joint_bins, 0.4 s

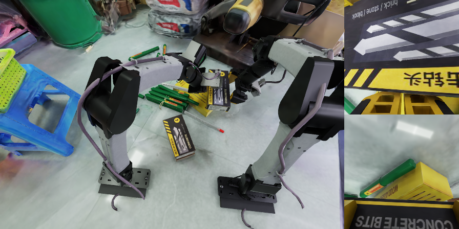R joints -4 115 92 -67 -24 89, 388 -185 104, 4 41 -91, -100 4 -2, 94. L joints -32 112 84 -28 19 63, 391 -75 115, 27 -55 -79, -93 7 -37, 0. Camera -31 10 618, 47 9 -88, 10 -99 -5

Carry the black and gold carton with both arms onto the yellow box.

132 120 95 154 130 132 255 128 120 89 158 125 127 0
